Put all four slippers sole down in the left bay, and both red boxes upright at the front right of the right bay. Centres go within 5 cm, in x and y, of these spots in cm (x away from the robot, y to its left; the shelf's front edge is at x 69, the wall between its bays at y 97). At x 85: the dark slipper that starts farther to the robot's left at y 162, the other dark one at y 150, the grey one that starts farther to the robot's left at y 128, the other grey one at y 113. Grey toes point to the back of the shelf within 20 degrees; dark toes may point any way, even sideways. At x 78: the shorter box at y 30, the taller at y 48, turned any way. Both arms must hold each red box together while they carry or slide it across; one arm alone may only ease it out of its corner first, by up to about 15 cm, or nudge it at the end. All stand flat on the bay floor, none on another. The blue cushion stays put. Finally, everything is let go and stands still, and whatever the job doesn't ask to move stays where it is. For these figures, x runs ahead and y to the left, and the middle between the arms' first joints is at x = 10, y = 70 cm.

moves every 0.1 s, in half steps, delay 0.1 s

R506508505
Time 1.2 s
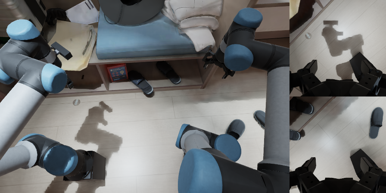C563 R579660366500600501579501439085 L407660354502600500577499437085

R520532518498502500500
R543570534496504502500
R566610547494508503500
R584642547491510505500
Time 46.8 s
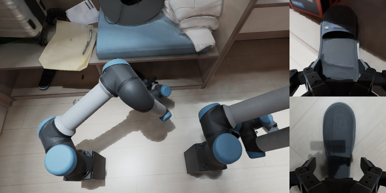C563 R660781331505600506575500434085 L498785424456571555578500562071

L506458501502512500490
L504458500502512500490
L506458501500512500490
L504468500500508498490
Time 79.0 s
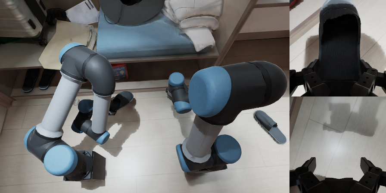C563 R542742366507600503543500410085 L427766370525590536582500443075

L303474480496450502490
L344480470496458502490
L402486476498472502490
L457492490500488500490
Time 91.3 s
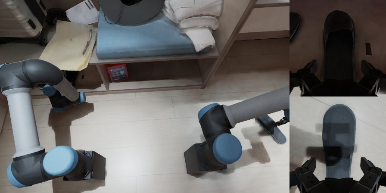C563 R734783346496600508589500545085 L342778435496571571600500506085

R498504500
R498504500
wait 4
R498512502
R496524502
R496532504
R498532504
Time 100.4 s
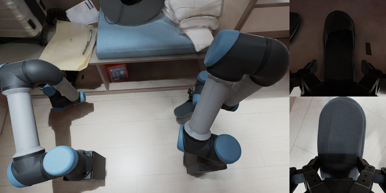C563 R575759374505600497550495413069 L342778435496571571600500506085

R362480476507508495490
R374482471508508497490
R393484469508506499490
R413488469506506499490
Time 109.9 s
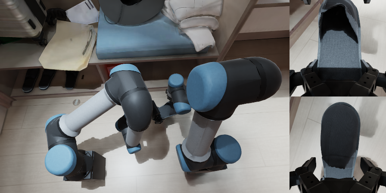C563 R542744365508600503543499410084 L525763357563572529541500409077

R500464504502500500460
R500466504502500500460
R500468504500500500460
R500480504500500500460
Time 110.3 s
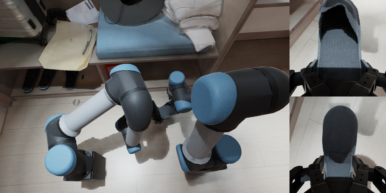C563 R542738365508600503543500410044 L525763357563572529541500409077

R500492504500500500460
R500498504502500500466
R500498504502500500481
R500498504502500500494
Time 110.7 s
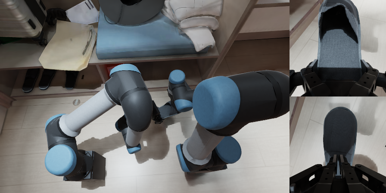C563 R542737366508600504543500410001 L524763357563573529541500409077

hold
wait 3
L491502507
L463504526500494502490
L420506552499488506490
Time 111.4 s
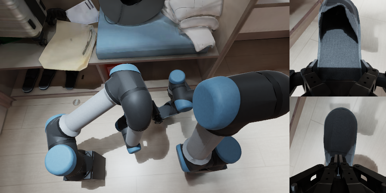C563 R542737366508600504543500410001 L523764358562573529542500409077

L376508574497480508490
L337508586497476510490
L302506587497472512490
L273506576495468514490
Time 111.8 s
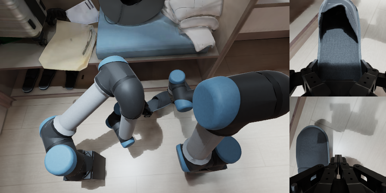C563 R542737366508600504543500410001 L495766373553577536555502416077

L257502560493466513490
L247500537491464511490
L248496511491464509490
L256494484491464509490
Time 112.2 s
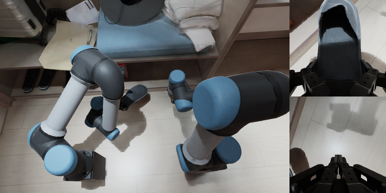C563 R542737366508600504543500410001 L449767381537583542572503431077

L275492461489464507490
L297490444489466505490
L324486434490470503490
L356486431492474503490
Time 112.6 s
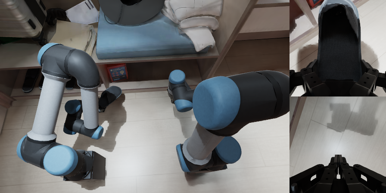C563 R542737366508600504543500410001 L410766372524587542585501448077

L388486437492478501490
L421490448496482500490
L453492467498490500490
L481496486
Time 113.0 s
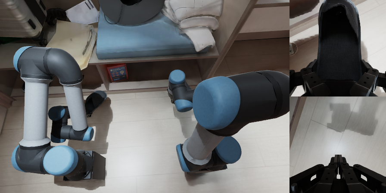C563 R542737366508600504543500410001 L394765362519589541591500458077

L496496498
L500496500
L500496500
L500496500
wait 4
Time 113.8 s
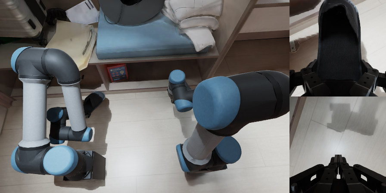C563 R542737366508600504543500410001 L393764361519589541591500458077

L499504510500498500490
L494518542504492500490
L487536585508486499490
L481552627514478499490
L474560658516472500490
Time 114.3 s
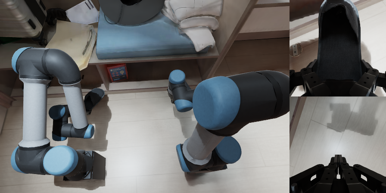C563 R542737366508600504543500410001 L391769374516587547594502465077

L470562680518468500490
L466556696520466498490
L464548697522466496490
L463538689521466494490
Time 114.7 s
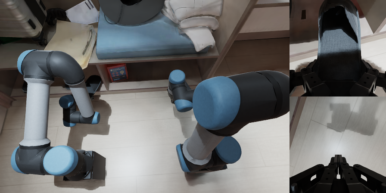C563 R542737366508600504543500410001 L386779409506580560599504486077

L465526671521468494490
L467516645517472494490
L475510610515480495490
L483508567508488497490
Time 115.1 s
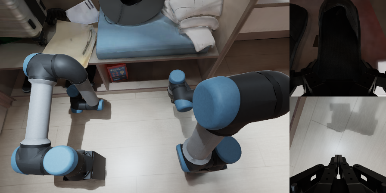C563 R542737366508600504543500410001 L380781437497572570600501504077

L493506527504494498490
L497506506
L498506500
L498506500
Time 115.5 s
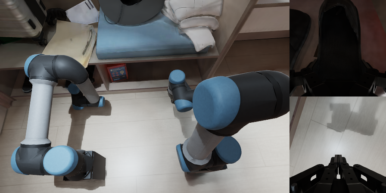C563 R542737366508600504543500410001 L379781441496570571600500506077

L498506500
L500504500
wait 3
L500512504
L499524506
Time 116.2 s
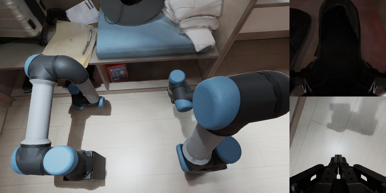C563 R542737366508600504543500410001 L379782441496570571600500506077

L499532510
L499532510
L499522508
L500510502500500500514
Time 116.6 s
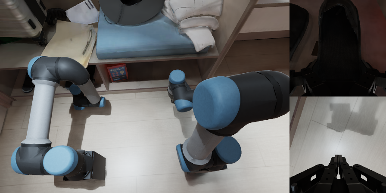C563 R542737366508600504543500410001 L379788443496571571600500506077

L500500500500500500508
L500500500500500500508
hold
hold
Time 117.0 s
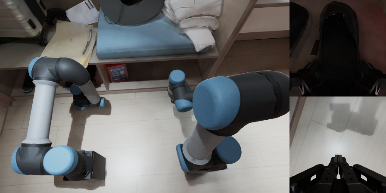C563 R542737366508600504543500410001 L379788443496571571600500506085

hold
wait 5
L501488494
L501478490
L501468486
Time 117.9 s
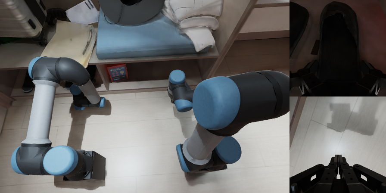C563 R542737366508600504543500410001 L379787442496571571600500506085

L501468486
L501466486
L501468486
L503466486
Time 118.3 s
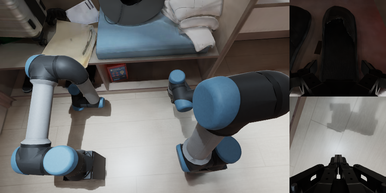C563 R542737366508600504543500410001 L379782439496571571600500506085

L503468486
L503466490500500500460
L501466494500500500460
L501464494500500500460
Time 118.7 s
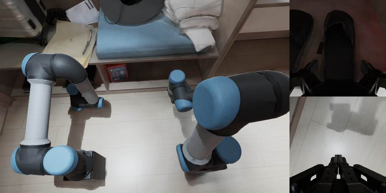C563 R542737366508600504543500410001 L379776437496571570600500506067

L501464494500500500460
L503464492500500500460
L503468494500500500460
L502480496500500500473
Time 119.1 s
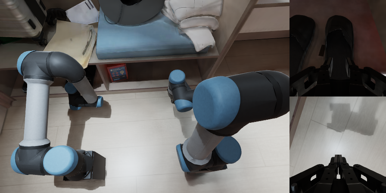C563 R542737366508600504543500410001 L379770435496571570600500506012

L500490500500500500489
hold
hold
hold
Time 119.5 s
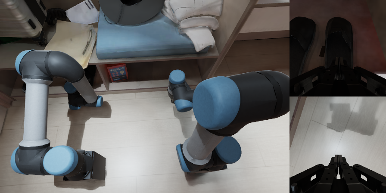C563 R542737366508600504543500410001 L379769435496571570600500506001

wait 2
L519506492499506506499
L563518472498518518499
L618530441496536536499
L656536411497552550499
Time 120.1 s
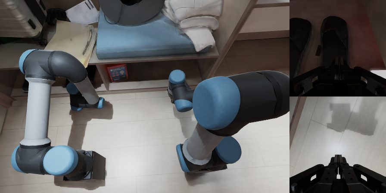C563 R542737366508600504543500410001 L389771431496571570599510496001

L664530388498562560499
L651518376502564564499
L624502382502558560499
L590492402503548551499
